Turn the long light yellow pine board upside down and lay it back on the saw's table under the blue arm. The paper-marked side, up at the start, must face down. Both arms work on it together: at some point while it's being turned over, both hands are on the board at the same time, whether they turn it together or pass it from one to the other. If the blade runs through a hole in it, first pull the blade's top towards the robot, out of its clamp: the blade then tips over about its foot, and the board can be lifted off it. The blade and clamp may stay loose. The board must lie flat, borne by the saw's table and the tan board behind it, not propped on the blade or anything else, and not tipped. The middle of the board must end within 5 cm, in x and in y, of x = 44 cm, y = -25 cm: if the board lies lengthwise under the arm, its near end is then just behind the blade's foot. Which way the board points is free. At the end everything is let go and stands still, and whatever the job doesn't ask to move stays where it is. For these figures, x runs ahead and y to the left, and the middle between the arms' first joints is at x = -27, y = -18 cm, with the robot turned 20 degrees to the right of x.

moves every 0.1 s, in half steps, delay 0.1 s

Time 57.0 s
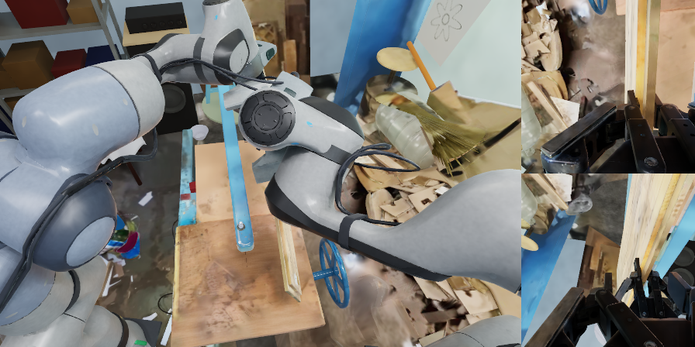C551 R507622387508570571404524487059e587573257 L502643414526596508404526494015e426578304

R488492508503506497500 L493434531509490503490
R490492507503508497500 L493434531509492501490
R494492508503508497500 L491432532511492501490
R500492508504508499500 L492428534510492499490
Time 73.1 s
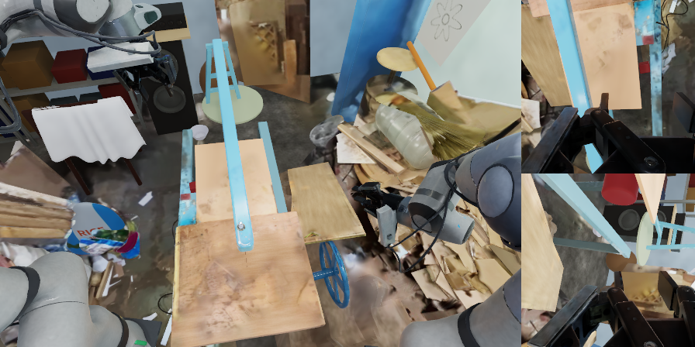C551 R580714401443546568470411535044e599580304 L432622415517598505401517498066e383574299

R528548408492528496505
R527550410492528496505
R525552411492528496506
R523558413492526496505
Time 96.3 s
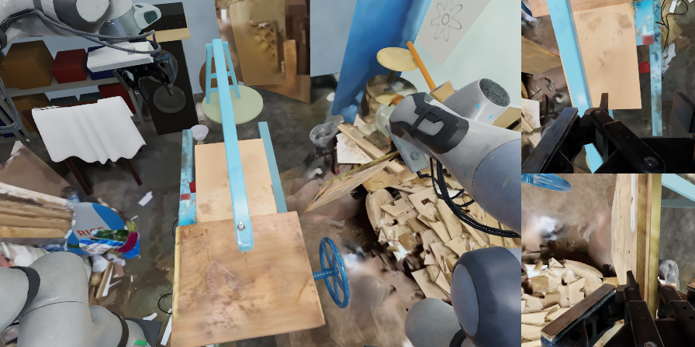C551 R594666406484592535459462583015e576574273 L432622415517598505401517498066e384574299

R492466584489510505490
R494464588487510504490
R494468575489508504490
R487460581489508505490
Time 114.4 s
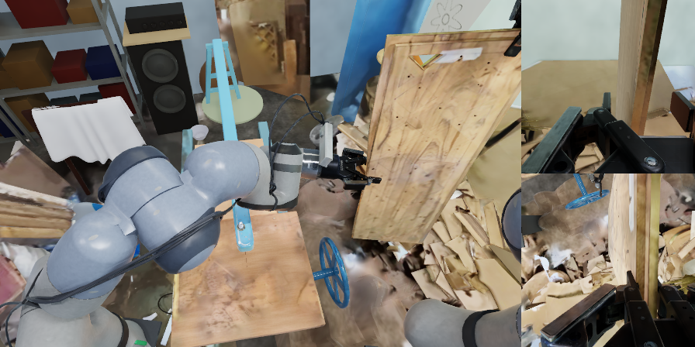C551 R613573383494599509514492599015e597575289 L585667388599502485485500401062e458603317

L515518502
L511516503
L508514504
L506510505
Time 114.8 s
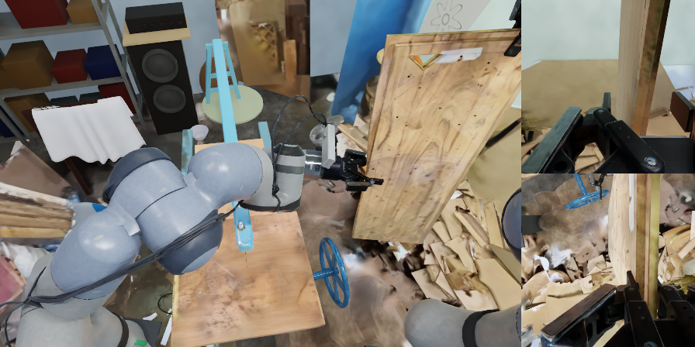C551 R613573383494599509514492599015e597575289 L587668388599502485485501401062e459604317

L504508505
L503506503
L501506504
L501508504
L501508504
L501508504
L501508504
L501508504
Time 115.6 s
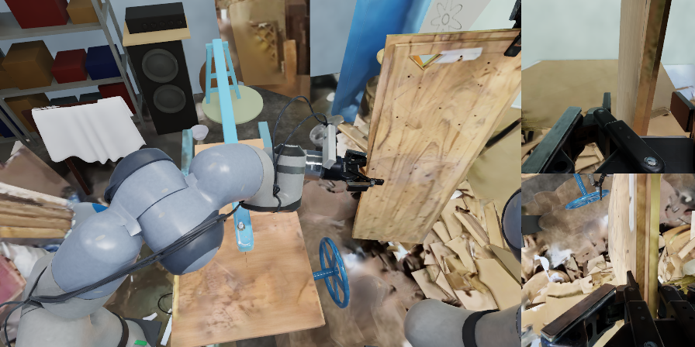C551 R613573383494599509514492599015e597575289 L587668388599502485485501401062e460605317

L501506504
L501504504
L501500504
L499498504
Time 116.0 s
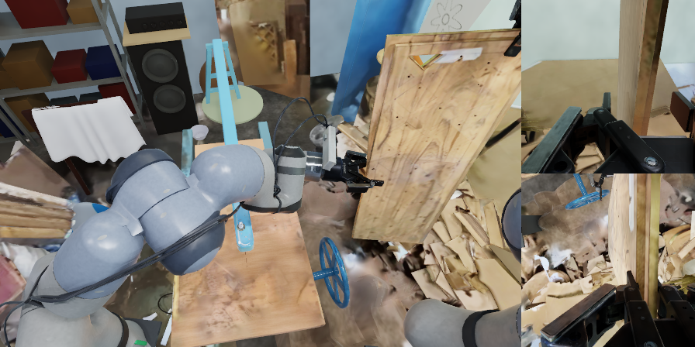C551 R613573383494599509514492599015e597575289 L588670388599502485485503401062e460605318

hold
hold
hold
hold
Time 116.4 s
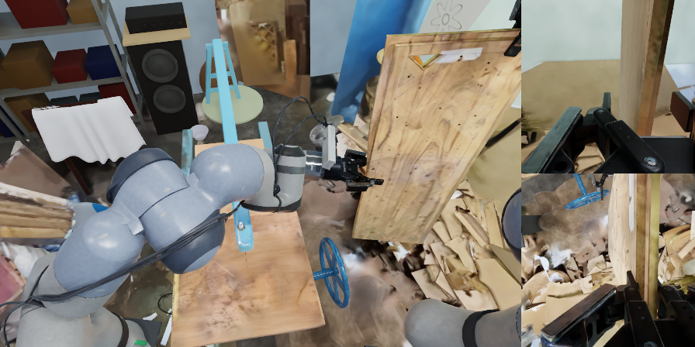C551 R613573383494599509514492599015e597575289 L588669388599501486486503401062e460606318

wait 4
L506498498500500500490
L510496497500500500490
L514496498500500500491
L516496499500500500491
L515498502500500500492
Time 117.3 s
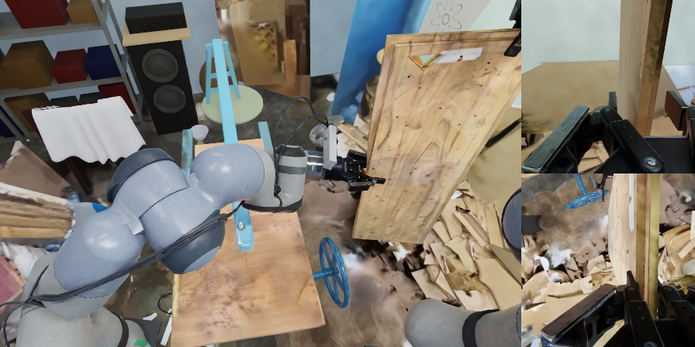C551 R613573383494599509514492599015e597575289 L588668388599501485485503401052e460606318

L513502502499500503460
L509504503499498503460
L508504504499498503460
L504502501498500501473
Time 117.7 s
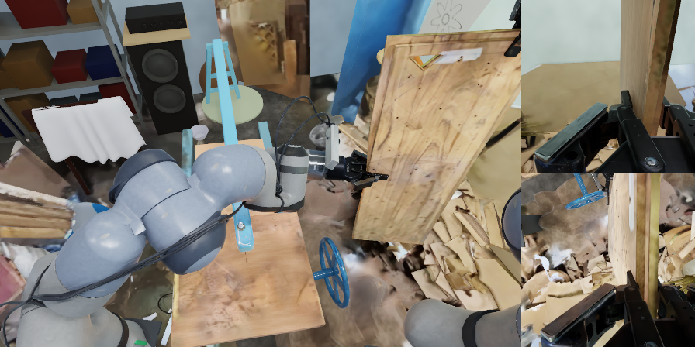C551 R613573382494599508514493599015e597575289 L590668388599501485485504401015e460606318

R501498504 L504502501498500501485
R501498504 L504502501498500501485
R501498504 L504502501498500501484
R501498504 L504502501
R501498504 L504502501
R501498504 L504502499
hold
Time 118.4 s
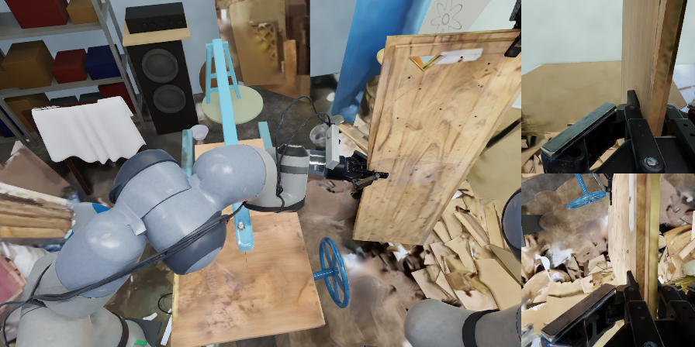C551 R613573382494599508514493599015e597575289 L590668388599501485485504401015e460607318

hold
hold
hold
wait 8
R496496495502498499490 L497498509503498501490
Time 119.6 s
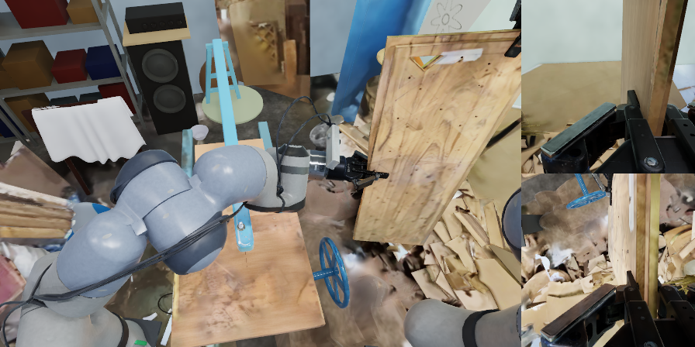C551 R613573383494599508514493599016e597575289 L590668388599501485485503401015e461607318

R495494489504498501490 L494496521509498501490
R490492482511496501490 L489490539517496501490
R484490474517494501490 L481486554523494501490
R477490461523492501490 L475480568532492501490
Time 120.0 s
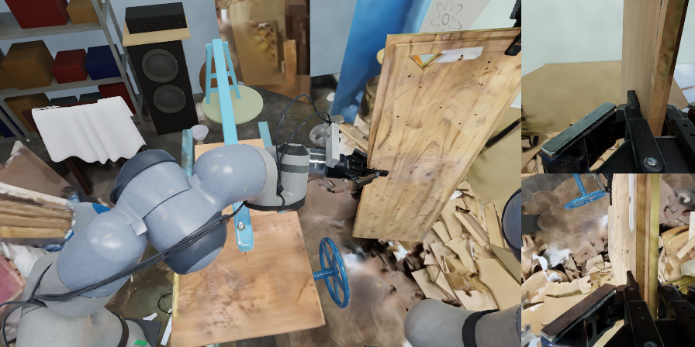C551 R613571383494599512512489599016e595574287 L590667392599501487487506401015e460607319

R474494449527492500490 L469478576536492501490
R474502441530492501490 L466478580538490501490
R475510439530492501490 L463480583540490502490
R479518438530492503490 L457480584541490504490
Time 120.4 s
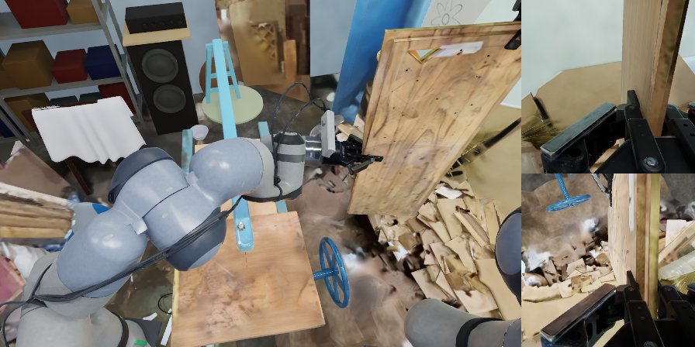C551 R609568381493596525507475597016e586573275 L586661402600502492492520402015e460607320

R479526438531490505490 L454478589541488504490e480494525
R481532439531490505490 L449474591542488506490e479490525
R481536439531490507490 L443468595542486508490
R481540439531490507490 L437462595542486508490
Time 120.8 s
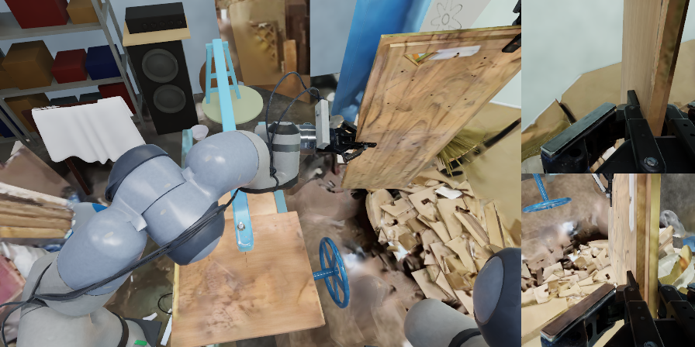C551 R606568377492591540503460592016e575574262 L582657412600502497497535406015e458606322

R481542439532488509490 L433456594542484508490
R480548441532486509490 L426450594544484507490
R480552441533486511490 L423446595544482507490
R479556446533486511490 L418440594544482507490
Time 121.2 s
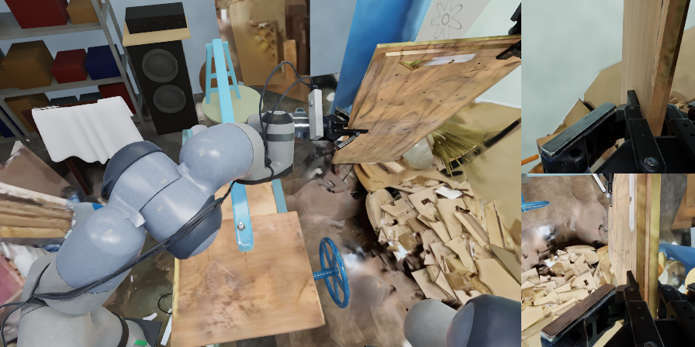C551 R603569375490585551499448586016e566578252 L577652420600504503500547412015e457605323

R480560448533486511490 L414436595544482507490
R479564452533484511490e449562394 L411430592544482507490
R480570454533484511490e457564396 L409426591544482507490
R481574458533482513490 L406422588544482507490e452460513
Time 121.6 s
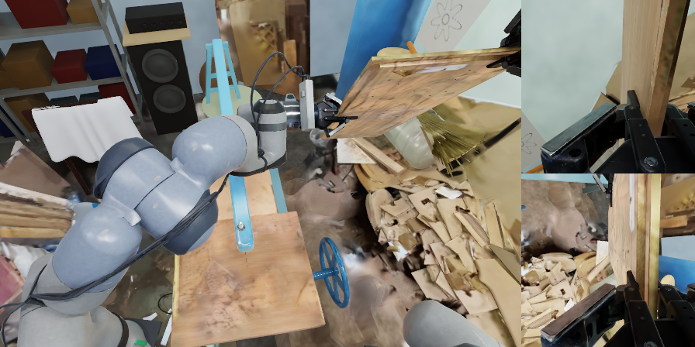C551 R599572374484575565494434575016e560583241 L569646431599505511505562422015e454603324

R481580460533482513490 L403418586544480505490e449458511
R481584466533482513490 L399414581544480505490
R480586469533482513490 L398412577543480504490
R479590471533482513490 L395410572543482504490
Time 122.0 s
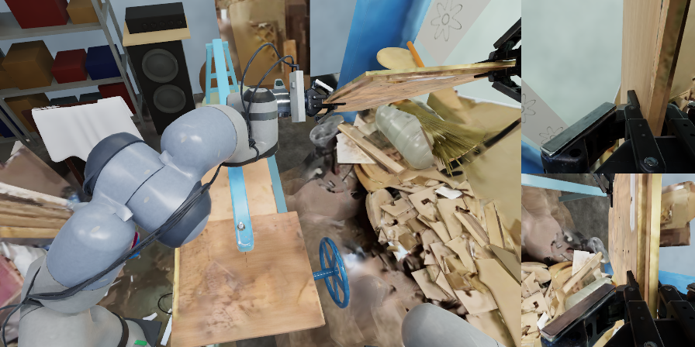C551 R597578375478563574491423563016e559588232 L560640441598507519508574434015e451601325

R476596476533480513490 L393410566543482504490
R473600481531480513490 L387408562543480504490
R472604485531480513490 L384406557543480504490
R470606490531478513490 L379406550543480504490
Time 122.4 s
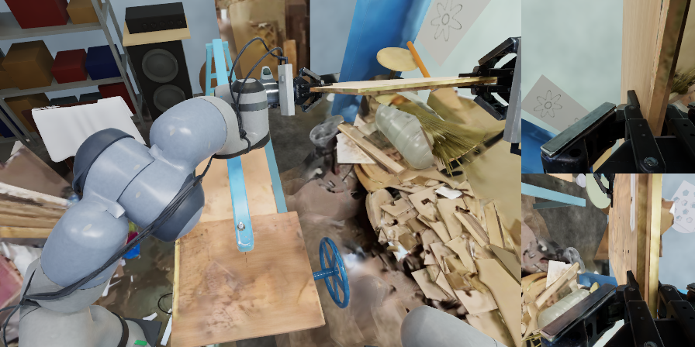C551 R594584377471552580490415551016e559592226 L551636448596507526509583445015e448598325

R467608495531478513490 L376402545543480504490
R475590487522482510490 L402412528534486500490
R472590490522482510490 L400412522533486498490
R469592495522482510490 L397410519533486498490
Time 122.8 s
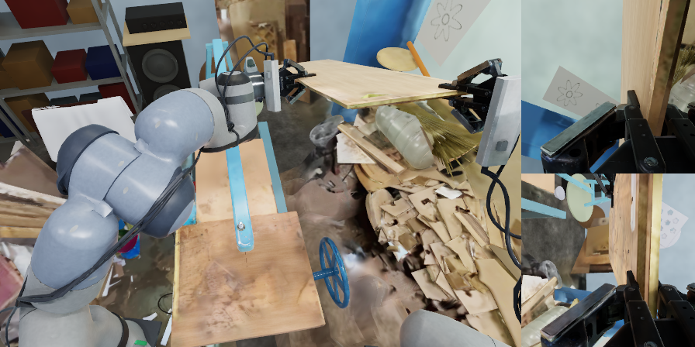C551 R589593381462539584489408538016e563593222 L538632455593507535509590458015e444595324

R475586495519484509490 L409412516531488499490
R470590503520482511490 L398410515531486499490
R464592511520482511490 L390410515531484499490
R469586509516484510490 L400414510529486497490e428448478
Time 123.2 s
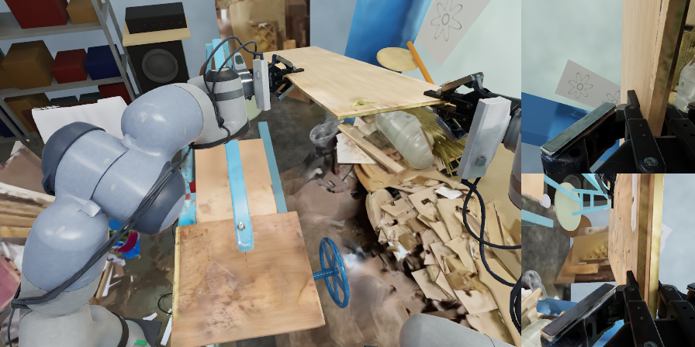C551 R585598383457531585490405529016e567592221 L530630458591507540508594466015e441592323

R463588516516482510490 L394416508529486497490e423446475
R458590519516482510490e552472520 L389416505530486497490
R464584513515484508490 L404414500528488496490
R459584515515482508490 L399414498530488495490
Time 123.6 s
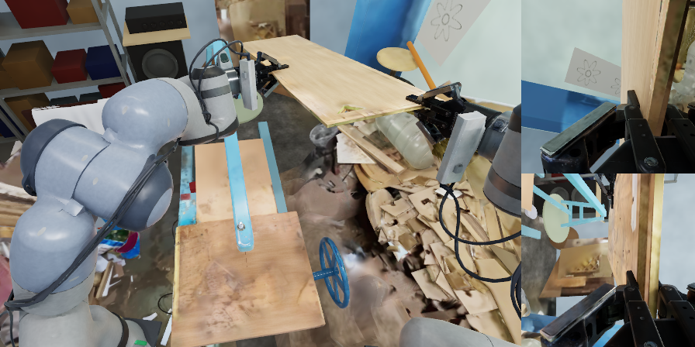C551 R578606390449522583492403521016e574587225 L516629462587507548506597475015e436588322

R455584518515482508490 L396412494530488497490
R464576511513484507490 L412410492528490496490
R459578515514484506490 L404410488528490496490
R453578519515484508490 L400410487530490495490
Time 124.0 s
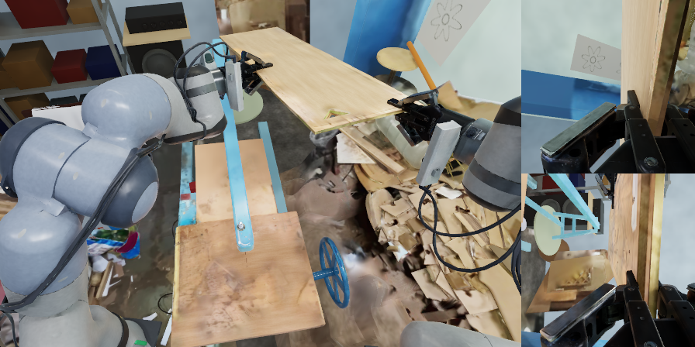C551 R573611394444517581493402516016e579583230 L506629464584508553504598480015e432585321

R460570514514486506490 L414408485529492493490
R455568518513484507490 L409408484529492493490
R455564518513486507490 L413408481527492492490
R457562517513486507490 L417406482527494492490
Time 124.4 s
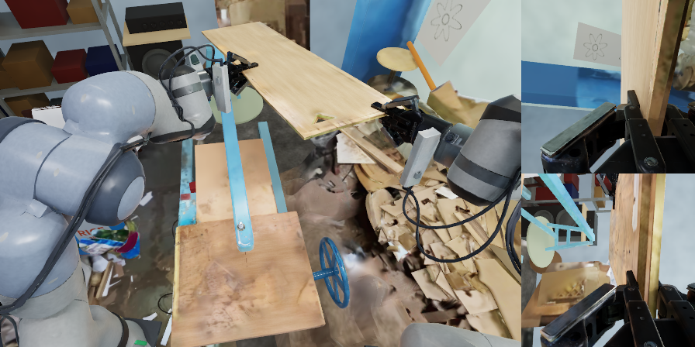C551 R565618399438512577495401511016e582578239 L493630465580508559502599485015e427583319

R460558512512488505490 L425406479527494492490
R467554508510490505490 L437406478526496490490
R475548501510492505490 L449404476526498490490
R480544498509494503490 L461404474526500488490
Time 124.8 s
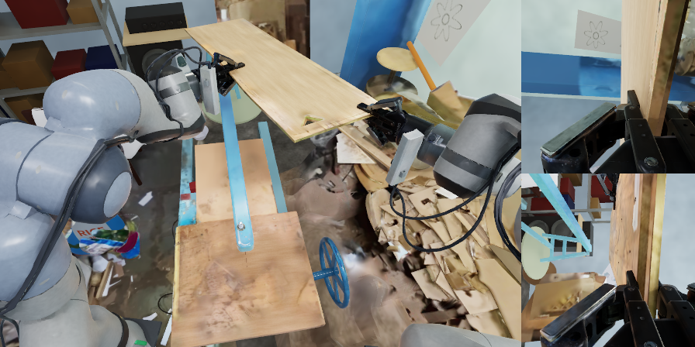C551 R559621403434509574496400508016e583575246 L484630466577508563500599487015e424581318

R486542494509496503490 L469402474524502489490
R489540491508496504490 L473402475524502489490
R489540491508498504490 L475400474524502489490
R489540491508498504490 L475400474524502489490
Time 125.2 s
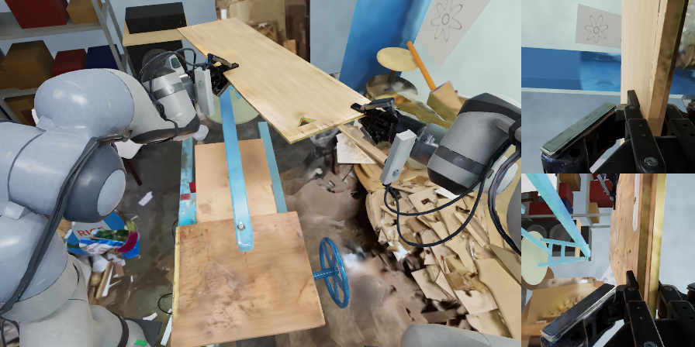C551 R556623405432508573496400507016e584574250 L479631466576508565500599488015e422580317

R489540491509498503490 L475400472524502489490
R495538489508498504490 L481400472524504489490
R498536486508498504490 L487400473524504489490
R502534485508500504490 L494400473524506489490
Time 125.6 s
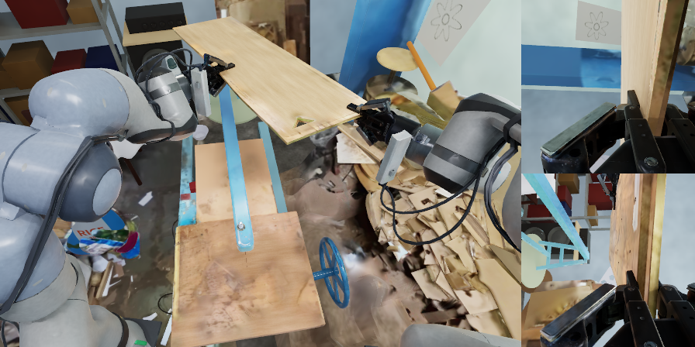C551 R555624406431507572497400506016e585574252 L477631467575508566499599489015e421580317

R503532482507500502490 L497400471524506489490
R505530482507500502490 L497400471523506487490
R505530482507500502490 L499400471523506487490
R505530482507500502490 L499400471523506487490
R505530482507500502490 L499400471523506487490
R505530482507500502540 L499400471523506487490
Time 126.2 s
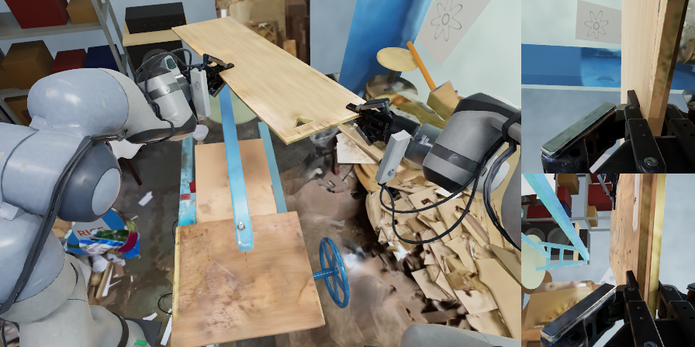C551 R554624407431507572497400506016e585574252 L476631467575508566499599489015e421580317

R505530482507500502540 L499400471523506487490
R505530482505500503540 L500402473521506487490
R509538481501502502540 L501400475521506487490
R511542480497502503540 L494398481521506487490
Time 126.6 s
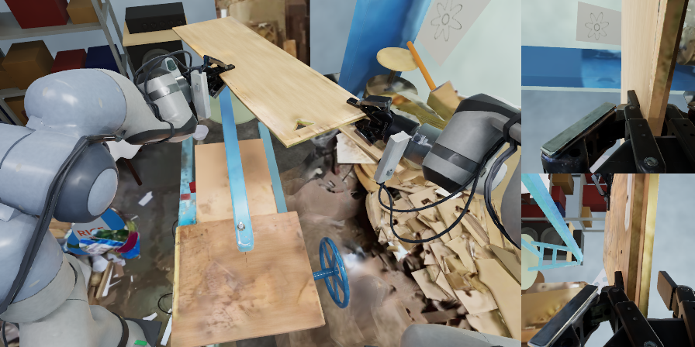C551 R553622407430503571497400502046e585574253 L477631465575507565499599490015e420579316

R512544479496502501527 L488398487521504487490
R512544479496502501514 L485402492519502488490
R512542479 L483404493519502488490
R512542479 L483406493517502488490
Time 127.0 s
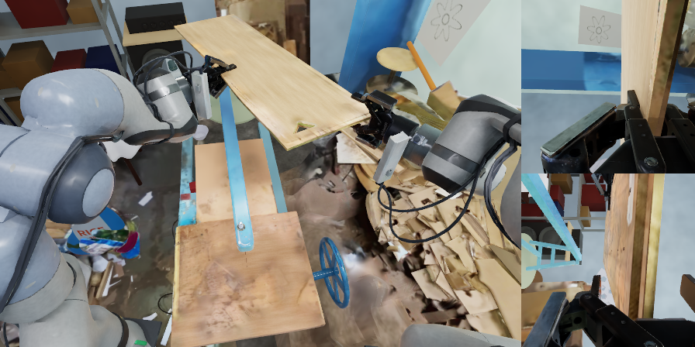C551 R553622407430503572497400501080e585574253 L478630464576506565499600491015e419579316

R512542479494502502500 L483406493517502488490
R512542479494502502500 L483404493517502488490
R512542479494502502500 L483404493517502488490
R512542479494502502500 L483404493517502488490
R512542479494502502500 L484406495517502488490
R511536480 L484406495517502488490
R529522464 L486410494517502488490
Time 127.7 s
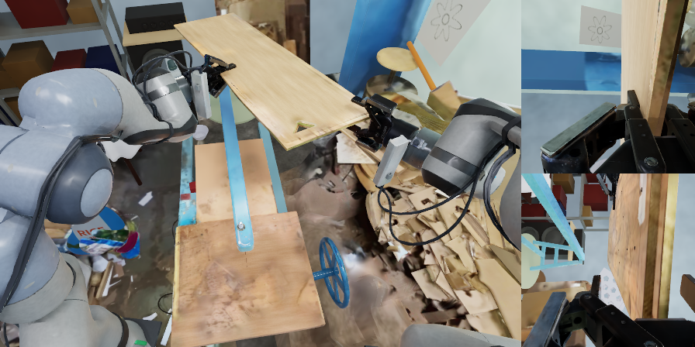C551 R554626406430504572497400503080e585574253 L478629464576506565499600492015e419578316

R547504448 L486420494515502489490
R542494452 L488428495514502490490
R549490435 L488434495514502490490
R553488421 L488436495512502490490
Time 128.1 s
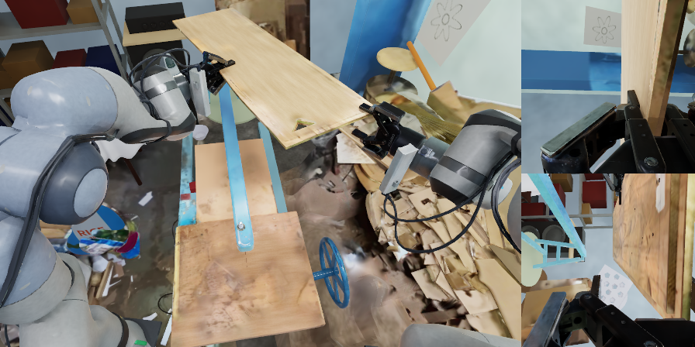C551 R560628403432502573499400503080e585574250 L478627464576504565500600493015e417578315

R546490425 L489434497512502490490
R561490439 L475434493516504491490
R570492455 L461434489520506492490
R582492481494496500500 L439438485520508492490
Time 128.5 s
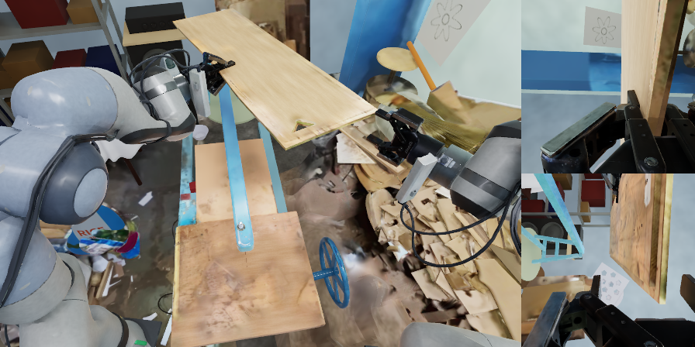C551 R568627396432502573498400500080e585576244 L477627463576504564500600494015e417578315

R589492502494496500500 L421440482519508492490
R577492514492496500500 L419440481515508493490
R571494533491496499500 L411442477512510492490
R566496545489496499500 L406442473512512490490
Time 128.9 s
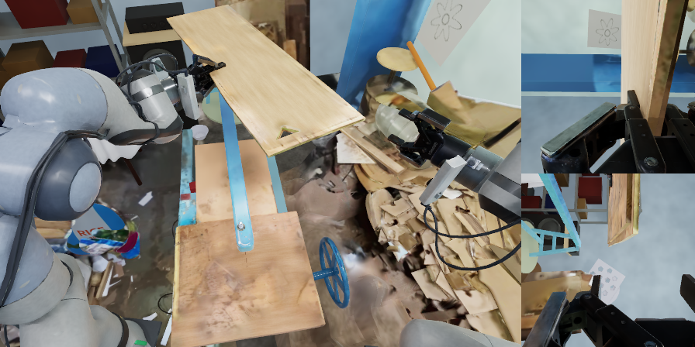C551 R582624395432500573499400498080e586575245 L467628463578502563500600497015e414577315

R556498547489496499500 L414442472512514490490
R538502536489494499500 L409446469509514489490
R522506523489494499500 L407448470509514489490
R508506512489494497500 L416448472507514487490
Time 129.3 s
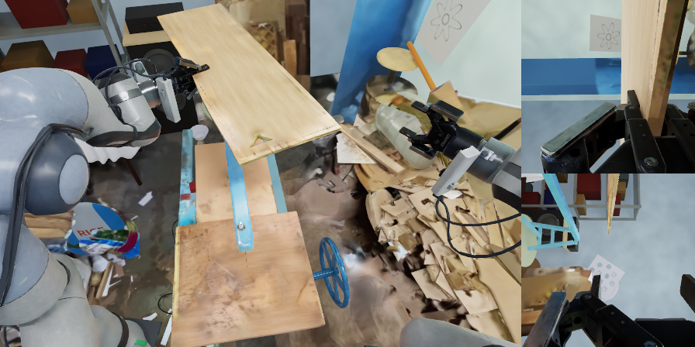C551 R588623399432500574499400499080e588574251 L456629461580501560499600500015e410577315

R503506503491494497500 L412450473505514488490
R502502499491496497500 L408454474505516488490
R502502499491496499500 L417454475503514489490
R502502499491496499500 L412462479503514489490
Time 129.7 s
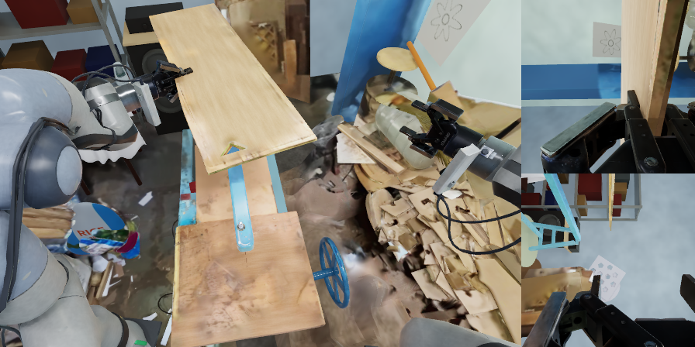C551 R589623400432500573499400499080e589573253 L444629457583499556500600501015e407577316

R502502499491496499500 L409470484501514489490
R502502499491496499500 L421474487501514491490
R502502499491496499500 L417484488500514494490e497514537
R503502501493496498500 L414488491498514494490e497518545
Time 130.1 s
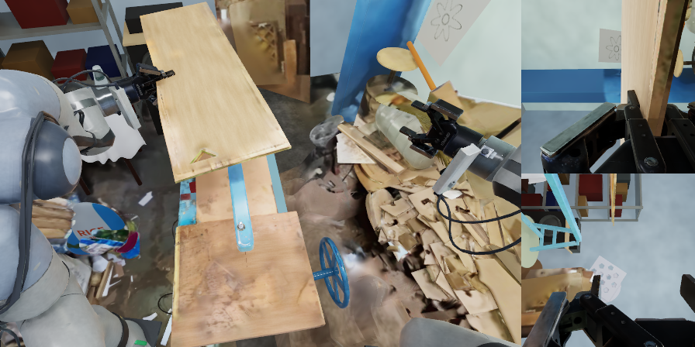C551 R588624400432501573499400500080e589573253 L431630454585496552503600503015e405577318

R503500501495498497500 L423484494498514494490
L419486496498514494490
L417490496496516495490
R499504503 L428490497496516495490
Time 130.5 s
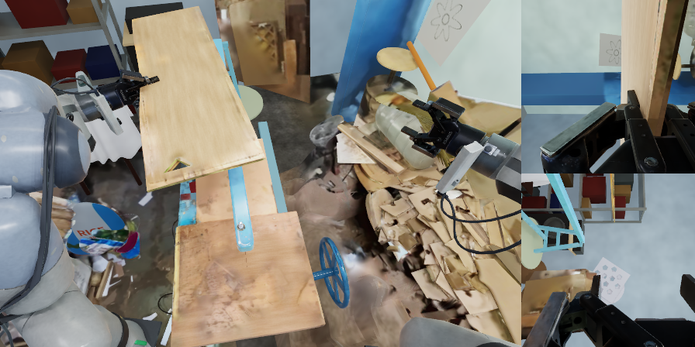C551 R589623400431503572498400502080e588573253 L419634452587495549503600504015e406580324

R499504503 L424498496494516495490
R499504503 L420506498494516495490
R499504503 L427506495494516494490
R499504503 L425514494494516494490
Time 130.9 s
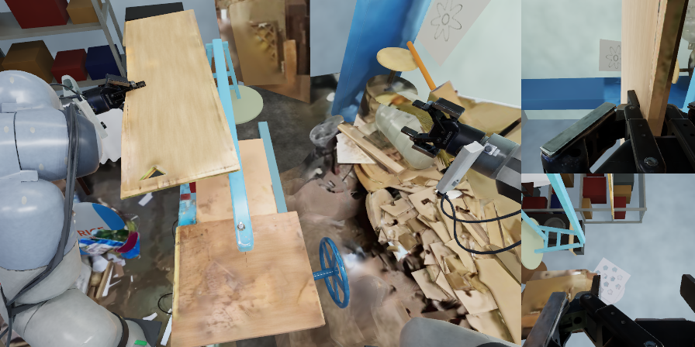C551 R589623400431503572498400502080e588573253 L408637451589495545503600505015e405585333

L423522494494516494490
L431520494494516494490
L433528493494514494490e453548556
L433538493496514493490e448552554
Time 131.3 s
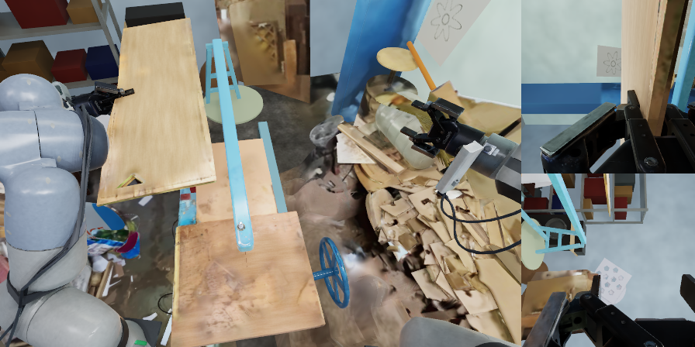C551 R589624400431504572498400503080e588573253 L397645450591496540503600503015e402593343

L441534491496514495490
L445542485498514494490
L449552484498514494490
L457548484498514492490
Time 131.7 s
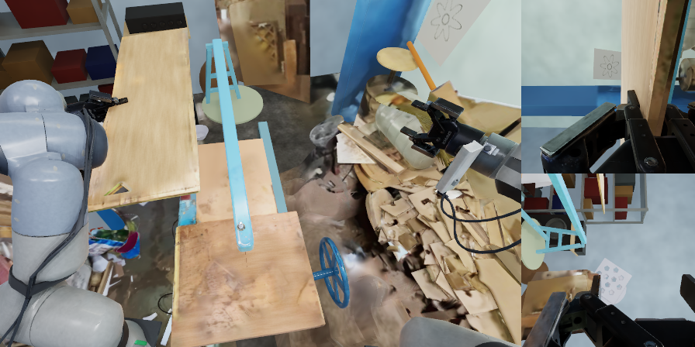C551 R589624400431504572498400503080e588573253 L389654450593496538503600503015e397600350

L462558485496512493490
L466564485496512493490
L470556484497510490490
L474558485497510490490
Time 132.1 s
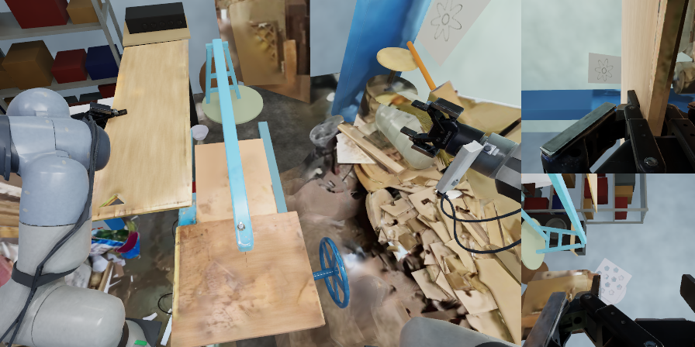C551 R589624400431504572498400503080e588573253 L386665450593498535501600502015e394607355

L478562484496510489490e453552525
L481552485498508488490e456546520
L485556486498508488490
L489562485496506489490
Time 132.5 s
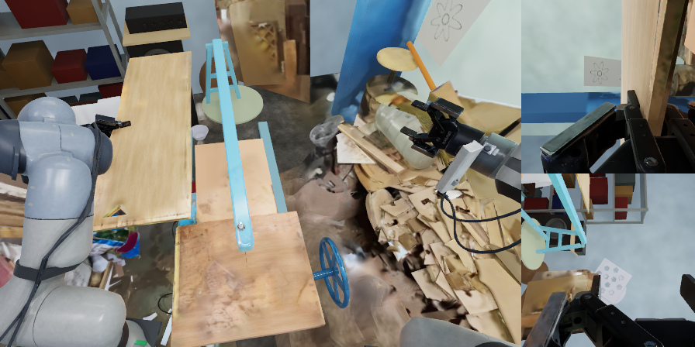C551 R589624400431504572498400503080e588573253 L385678450594498534501600502015e391614360

L491556484496506489490
L497560484496506489490
L498560488496504489490
L499556490496502489490
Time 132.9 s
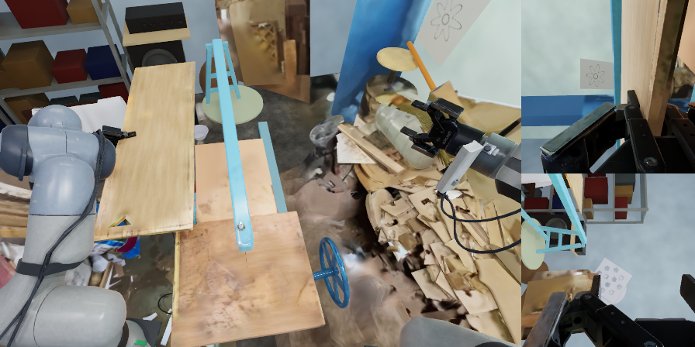C551 R589624400431504572498400503080e588573253 L387690450595499532501600502015e389621363

L493532492496502487490e468528506
L492520494498500486490e470522503
L491510492497500484490
L491506490498500486490
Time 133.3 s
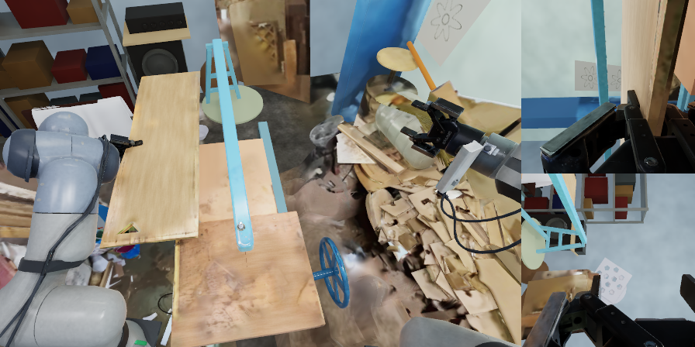C551 R589624400431504572498400503080e588573253 L389700450595500532500600502015e389626365

L492504488498500486490
L492504488498500486490
L492502488497500484490
L490500488497500484490
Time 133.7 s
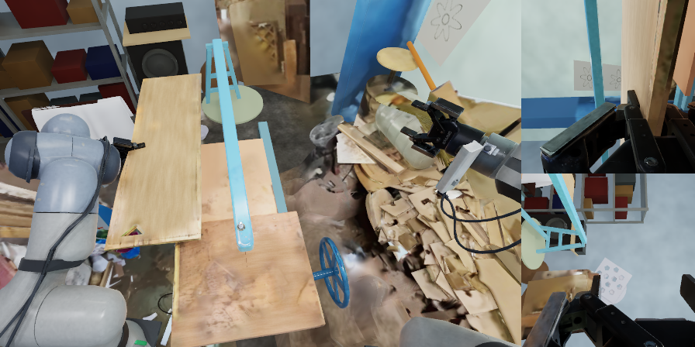C551 R589624400431504572498400503080e588573253 L390704450595500532499600502015e389628365

L491500490497500484490
L489498491497500484490
L487494491497498484490
L485488492497498484490
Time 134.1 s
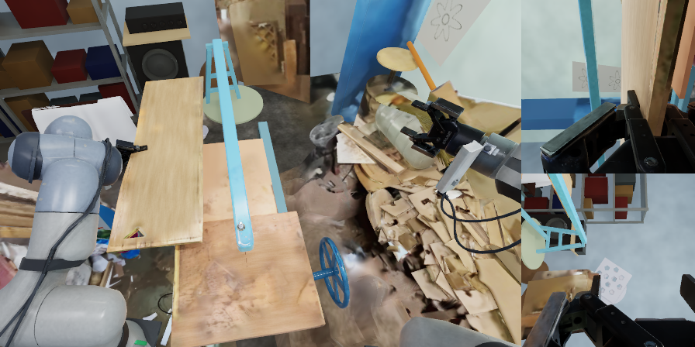C551 R589624400431504572498400503080e588573253 L392706450595500531499600502015e389629366

L483484493497498484490
L482480491497498484490
L482478491499498484490
L482478491499498484490
L482478491499498484490
L482478491497498484490
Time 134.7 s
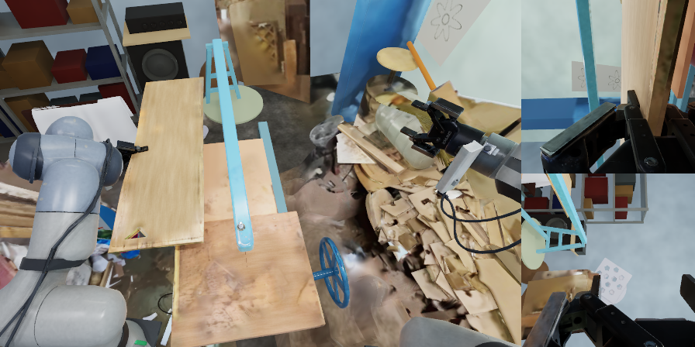C551 R589624400431504572498400503080e588573253 L392707450595500532499600502015e389630366

L484478490497500484490
L484480490497500484490
L488480489498500486490
L490480488498502486490
